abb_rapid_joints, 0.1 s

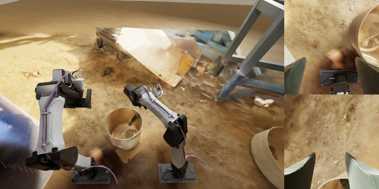R joints 41 113 116 -86 55 109, 379 -89 317, 59 -57 -57, -81 -45 -38, 51. L joints 11 86 111 -86 6 10, 278 305 388, 49 0 -87, -1 -100 0, 87. Camera -104 -23 923, 66 -2 -75, -1 -100 2
T_ROB_R: MoveAbsJ [41.3,112.6,115.7,-86.4,55.4,109.4], vmax, fine, tool0;
T_ROB_R: g_MoveTo 51.2;
T_ROB_L: MoveAbsJ [11.0,85.6,110.8,-86.4,5.6,10.2], vmax, fine, tool0;
T_ROB_L: g_MoveTo 87.0;

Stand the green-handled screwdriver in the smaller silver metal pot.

Stop;
